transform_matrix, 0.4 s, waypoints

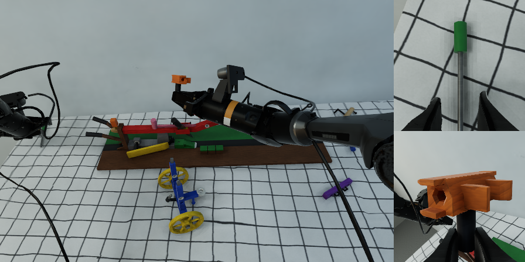R 456 85 211, 52 86 0, 73 -44 -51, 12. L 531 542 41, 51 15 -85, 31 -95 1, 25. Camera -9 26 550, 72 3 -70, 0 -100 -5
right matrix: 0.442 0.733 0.517 0.456 -0.264 -0.444 0.856 0.085 0.857 -0.515 -0.002 0.211; gripper: 0.012
left matrix: 0.803 0.308 0.511 0.531 0.267 -0.951 0.154 0.542 0.533 0.012 -0.846 0.041; gripper: 0.025

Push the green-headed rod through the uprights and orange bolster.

right matrix: 0.442 0.733 0.517 0.456 -0.263 -0.445 0.856 0.085 0.857 -0.515 -0.004 0.211; gripper: 0.002
left matrix: 0.806 0.309 0.505 0.549 0.270 -0.951 0.152 0.549 0.528 0.014 -0.849 0.011; gripper: 0.024
